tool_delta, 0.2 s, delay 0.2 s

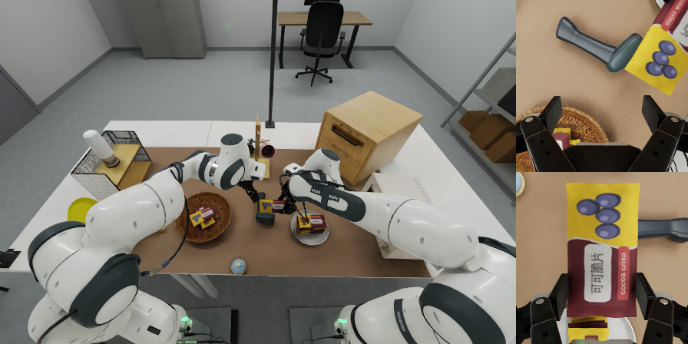R 95 796 486, -40 92 -1, -2 0 100, 66. L -42 768 526, 13 99 5, 51 -2 -86, 87. Camera 964, -1 76 65, 100 1 0

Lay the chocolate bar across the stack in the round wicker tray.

R544509530501501500460 L493530498492506546501
